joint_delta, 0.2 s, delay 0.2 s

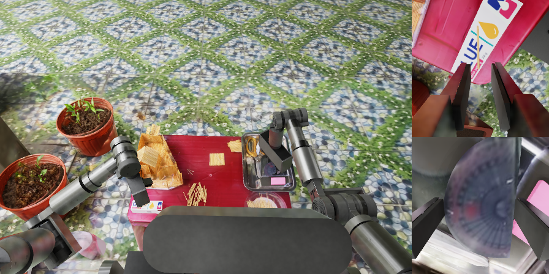R joints 155 -100 -87 -30 -15 92 68, 626 -229 34, 8 -14 -99, -87 -48 0, 56. L joints -120 -77 142 -110 -34 116 -2, 435 278 94, 0 1 -100, -87 -49 -1, 16. Camera -37 25 987, 65 2 -76, 3 -100 0

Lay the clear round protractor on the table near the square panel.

R506448486400484612516498 L504502500500501497501499
